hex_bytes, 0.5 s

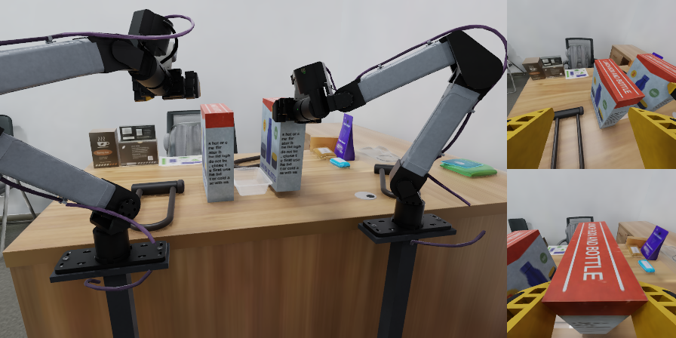R 112 117 936, -23 19 95, 97 3 23, 75. L -200 52 803, 4 32 95, 100 -6 -2, 93. Camera 372, 0 30 96, 100 0 0

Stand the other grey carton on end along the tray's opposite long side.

7B97FE80980080080050180080080080080080000D
